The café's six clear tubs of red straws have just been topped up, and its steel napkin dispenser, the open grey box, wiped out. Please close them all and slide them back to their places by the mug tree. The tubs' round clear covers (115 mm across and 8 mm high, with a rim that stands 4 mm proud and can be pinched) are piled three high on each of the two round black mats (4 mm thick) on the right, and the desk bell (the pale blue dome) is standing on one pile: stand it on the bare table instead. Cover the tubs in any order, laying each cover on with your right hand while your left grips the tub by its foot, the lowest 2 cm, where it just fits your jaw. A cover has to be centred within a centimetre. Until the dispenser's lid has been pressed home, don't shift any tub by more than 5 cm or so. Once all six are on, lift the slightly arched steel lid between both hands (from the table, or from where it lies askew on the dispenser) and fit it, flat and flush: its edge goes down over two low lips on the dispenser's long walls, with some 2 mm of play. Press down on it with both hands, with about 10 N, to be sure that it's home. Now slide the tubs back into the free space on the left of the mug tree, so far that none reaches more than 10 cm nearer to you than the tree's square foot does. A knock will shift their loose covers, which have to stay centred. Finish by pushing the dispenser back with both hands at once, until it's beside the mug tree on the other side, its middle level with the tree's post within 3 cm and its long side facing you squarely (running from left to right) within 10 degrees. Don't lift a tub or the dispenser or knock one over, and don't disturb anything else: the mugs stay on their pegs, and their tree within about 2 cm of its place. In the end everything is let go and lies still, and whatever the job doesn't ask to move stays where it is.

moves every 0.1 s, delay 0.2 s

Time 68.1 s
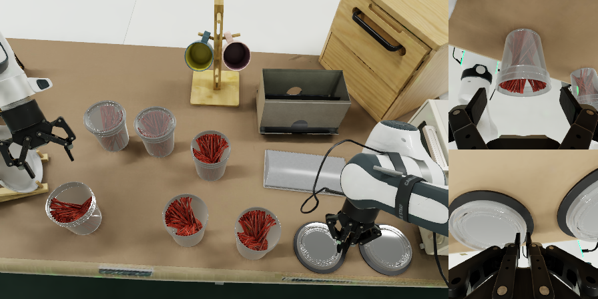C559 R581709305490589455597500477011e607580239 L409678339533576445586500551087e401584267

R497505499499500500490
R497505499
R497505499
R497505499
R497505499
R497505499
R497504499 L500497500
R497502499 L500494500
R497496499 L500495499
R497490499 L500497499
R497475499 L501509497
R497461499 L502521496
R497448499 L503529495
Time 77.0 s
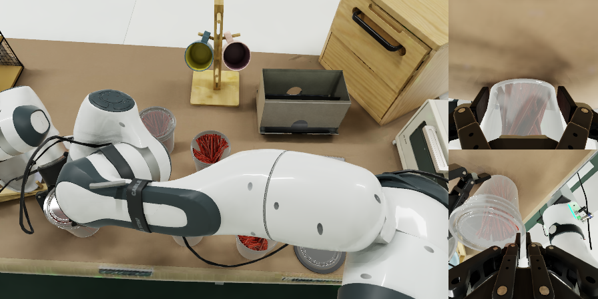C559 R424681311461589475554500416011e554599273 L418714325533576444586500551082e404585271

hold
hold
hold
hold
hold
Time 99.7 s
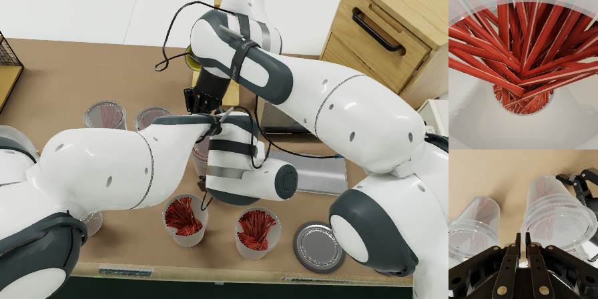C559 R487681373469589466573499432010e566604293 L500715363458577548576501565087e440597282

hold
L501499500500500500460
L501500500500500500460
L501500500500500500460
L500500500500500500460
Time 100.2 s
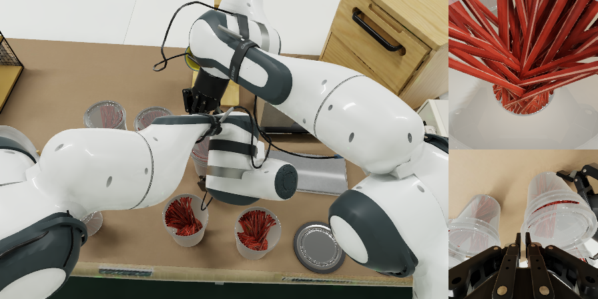C559 R486680373469589466572499431010e565604293 L500715363458577548576501565084e440597282

L500500500500500500460
L500500500500500500460
hold
R500501498
R501503498
R501505497
R502507497
R502507498
R502505498
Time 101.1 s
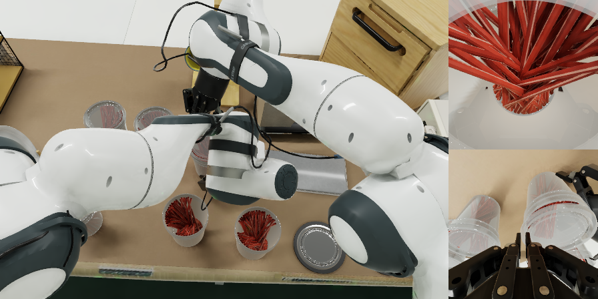C559 R486681373469589466572499431010e565604293 L500715363458577548576501565083e440597282

R502503499
R502502499
R501501499501499501514
R501501499501499501512
R501500498501499501512
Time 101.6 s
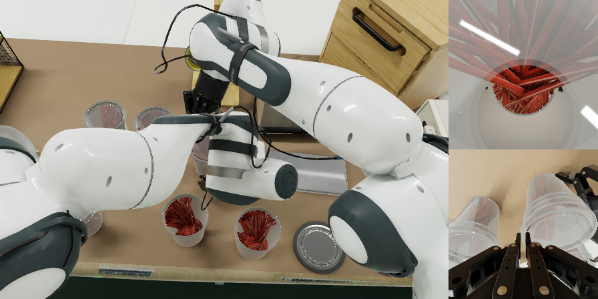C559 R486682373469589466572498431010e565604292 L500715363458577548576501565083e440597282

R502500498
R501499498
R501499499
hold
hold
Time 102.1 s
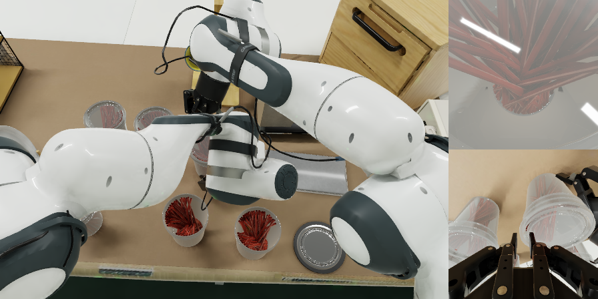C559 R486682373469589466572499431022e566604292 L500715363458577548576501565083e440597282

L500500500500500500514
L500500500500500500505
L500500500500500500505
hold
R500499500 L501498499
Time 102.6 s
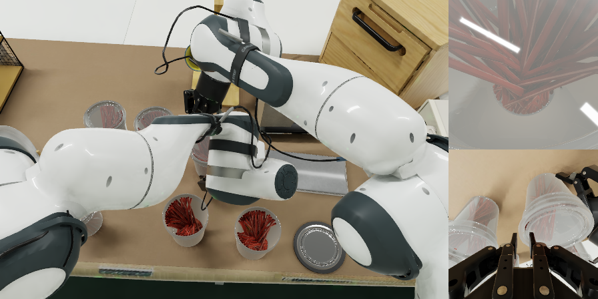C559 R487682372469589466573500431022e566603292 L500715363458577548576501565086e440597282

R500498500 L503496497
R500494500 L505493495
R500490500 L506489492
R503483498500499500500 L508482489
R506477496500498500500 L508475486
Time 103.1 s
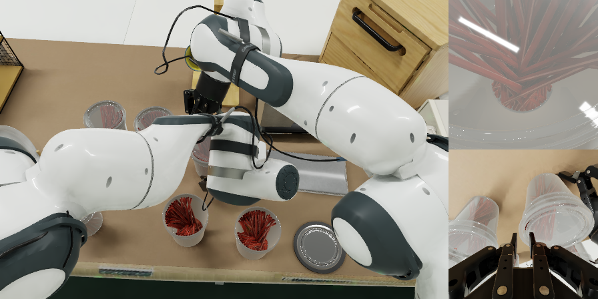C559 R487682372468589467573500431022e566603291 L501714362459577549576500565087e440597282

R516469490499495499514 L508465482
R525464485499492498514 L508457478
R537463480500489497513 L508447477498498502500
R546465476501487497500 L508440476498499502500
R551473473501486496500 L507440475498501503500
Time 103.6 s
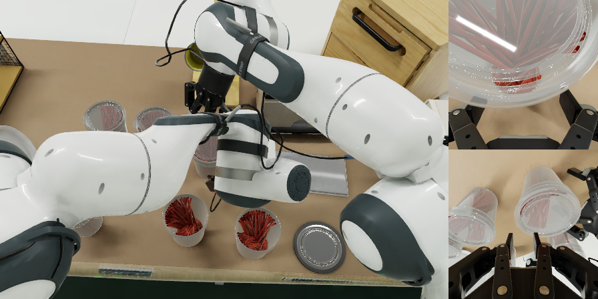C559 R489673370469588466575501434035e568600289 L507706359460577550576498565087e439595279

R552479471501486496500 L505443474498503503500
R542487476501489496500 L501458476497503503500
R540493477501489497500 L501465473497505503500
R541497477501489496500 L501469470497508503500
R544500476501488496500 L501475463497512504500
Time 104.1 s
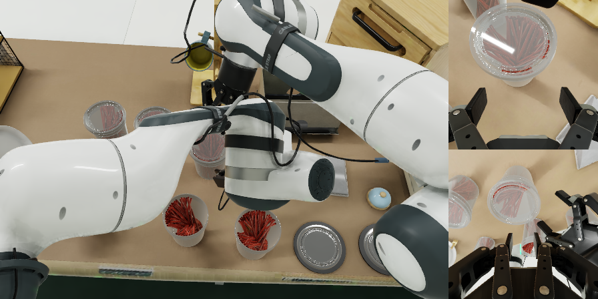C559 R502663362474589463584502446035e575592281 L511687353461576552577496563087e435591272

R546500476501488496500 L499480457498515504500
R546499475501488497500 L497488452499518504500
R546499475501488497500 L497493450499520503500
R546498475501488497500 L497497452499521503500
R546498475501488496500 L496497454500522503500
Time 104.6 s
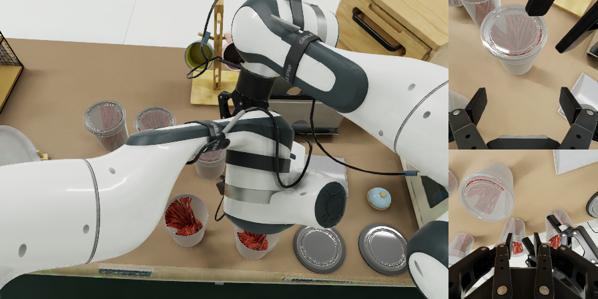C559 R514663354480590462591502458035e580587274 L516680342468575557586498550087e431587265

R545499476502488496500 L496497455501522503500
R544500476502488497500 L496497456502522502500
R543504477502489497500 L496497457502523502500
R543507478502489497500 L496496458502523502500
R541511480503489497500 L496496458502523502500
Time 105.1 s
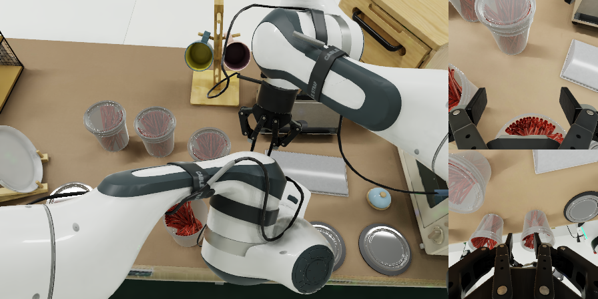C559 R527663345487591460596502472035e586583266 L519680326483575564596499527087e423584254

R539515482503490497500 L497495459503522502500
R537518484504490498500 L497496459503522502500
R537520486504490498500 L497496458503522501500
R537521486504490498500 L497496459502522501500
R537521487504491498500 L497496460502522501500
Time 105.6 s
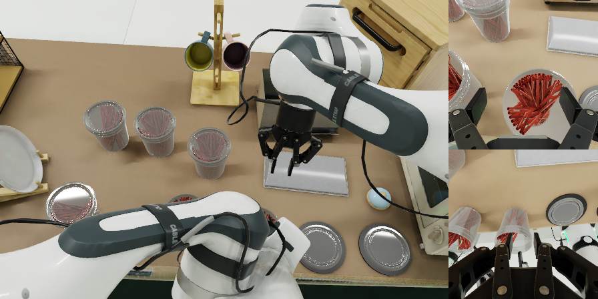C559 R539669336492591459599501484035e592581258 L521680311500573568600499500087e414582245

R536520487504491498500 L497496465503520501500
R536520487504490498500 L496496468503518501500
R536519487505490498500 L495497474502514501500
R536519487505490498500 L495497479501512501500
R539520486505490498500 L494497487501508501500
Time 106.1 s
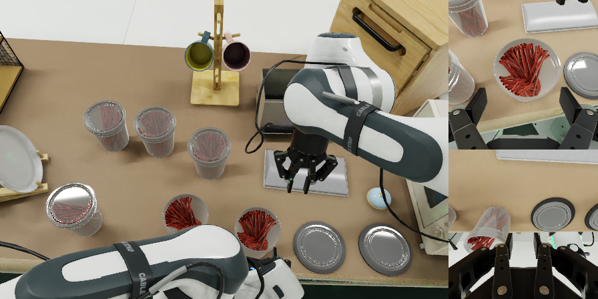C559 R549678329497591459600502495035e596580252 L523680297517572568597500476087e406583238

R541521485505489498500 L494497492501506501500
R542523485505489498500 L494498495501504501500
R535516490505491498500 L494498496
R535516490505491498500 L494498496
R536517489505490499500 L494498496
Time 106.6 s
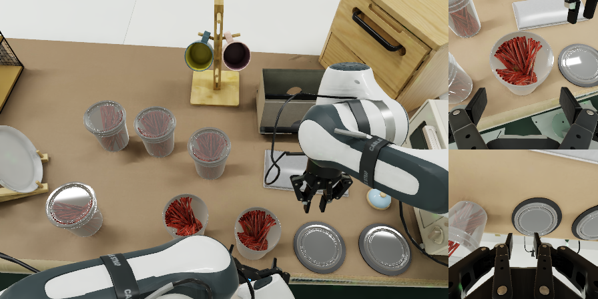C559 R560687322501592461600502507035e601579246 L523680294521571567595500470087e402583236

R540520488505489499500 L495498497
R534515491505491499500 L496498498
R532514493505491499500 L497499500
R529513495505492498500
R524509499504494498500
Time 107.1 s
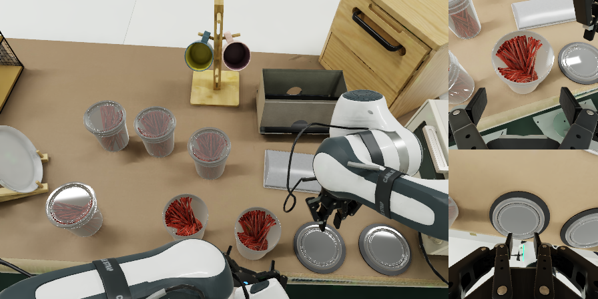C559 R571696314505593463598502519035e605580239 L522679293523570568594501467087e400583235

R521509500504495498500 L501502500
R519509503504495498500 L501502499
R519509504504496498500 L501502499
R516505506504497498500 L501502499
R514504507503497498500 L501502499
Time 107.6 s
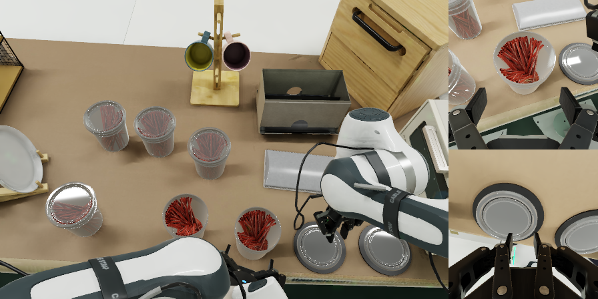C559 R576703310507593465597502525035e607580236 L521679293523570567594501467087e400583235

R513502509503497498500 L501501499
R513503509503498498500 L501501499
R513503510503498498500
R512504510503498497500
R511504511503498497500
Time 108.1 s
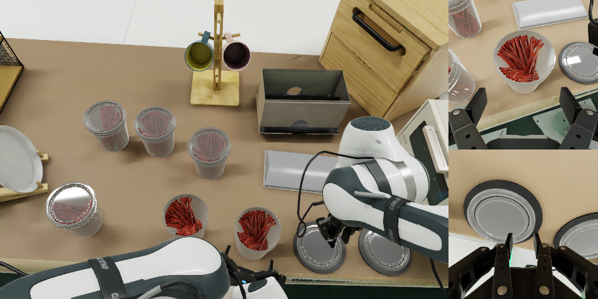C559 R578706308507593465596503527035e608580236 L521679293523571567595501467087e400583235

R510502512503499497500
R509500512503499497500
R509498513503499497500
R509497513502499497500
R510496513502499497500
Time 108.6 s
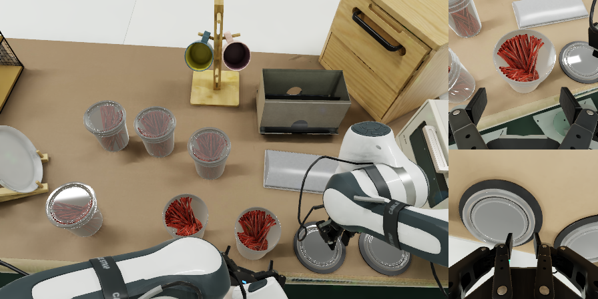C559 R578708308507594466596503528035e608580236 L521679293522571567595501467087e400583235

R510496513502499497500
R508496512502499497500
R504497509
R501498506
R500499503
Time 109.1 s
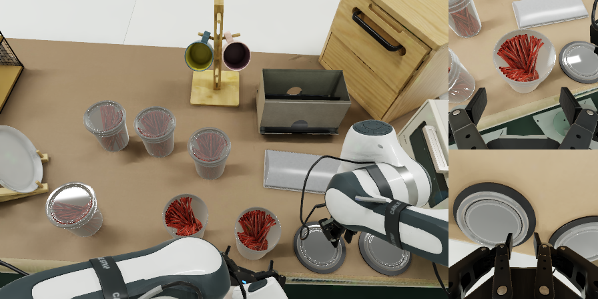C559 R581708310509594468596501529035e608580236 L521679293522571567595501467087e400583235

hold
hold
hold
hold
hold
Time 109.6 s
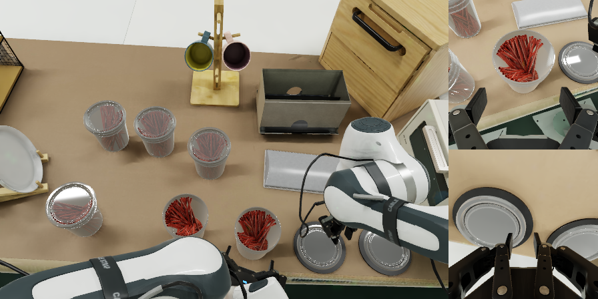C559 R581708311510594468596500529035e607580237 L522679293523571567595501467087e400583235

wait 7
R500503499
R499506498
R500509498
R500512498
R500515498
R499516499
R499515500
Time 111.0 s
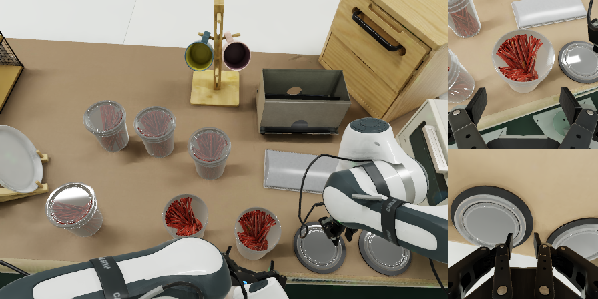C559 R581708310511594467596499529035e606580237 L522679293523571567594501467087e400583235

R498513501
R498512501
R498510501
R498509501
R498508501501501501465
